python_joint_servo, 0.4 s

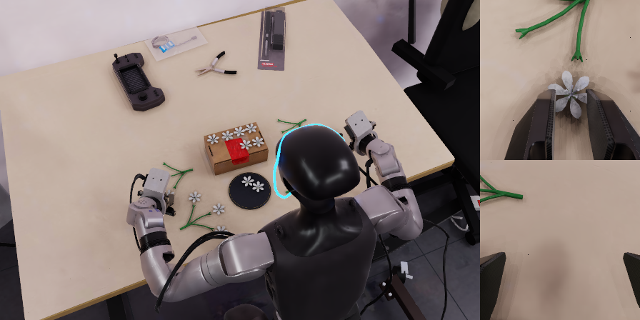R joints -8 -35 -18 -1 14 24 27, 336 -288 43, 91 13 -40, 22 -95 20, 82. L joints -24 51 -3 8 -19 37 -46, 323 223 13, 55 -44 -71, -62 -78 1, 22. Camera -301 267 1070, 52 -20 -83, -36 -93 0
right.servo_j([-0.131, -0.616, -0.308, -0.020, 0.248, 0.413, 0.466])
right.gripper.move(0.082)
left.servo_j([-0.423, 0.896, -0.053, 0.135, -0.330, 0.649, -0.807])
left.gripper.move(0.022)

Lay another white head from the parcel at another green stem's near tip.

left.servo_j([-0.425, 0.889, -0.059, 0.124, -0.331, 0.656, -0.798])
left.gripper.move(0.011)
